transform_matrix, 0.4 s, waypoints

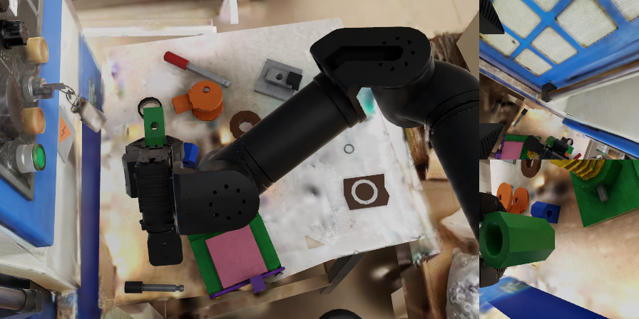R 543 -141 118, 50 -37 -78, 63 78 3, 34. L 265 234 528, 54 -9 -84, -16 -99 0, 108. Camera 169 35 1039, 26 -26 -93, -71 -71 0
right matrix: -0.595 0.626 0.505 0.543 0.505 0.779 -0.371 -0.141 -0.625 0.035 -0.780 0.118; gripper: 0.034
left matrix: 0.829 -0.161 0.536 0.265 -0.134 -0.987 -0.090 0.234 0.543 0.003 -0.840 0.528; gripper: 0.108

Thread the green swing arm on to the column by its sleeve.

right matrix: -0.681 0.649 0.339 0.517 0.557 0.760 -0.336 -0.179 -0.476 -0.040 -0.879 0.178; gripper: 0.000
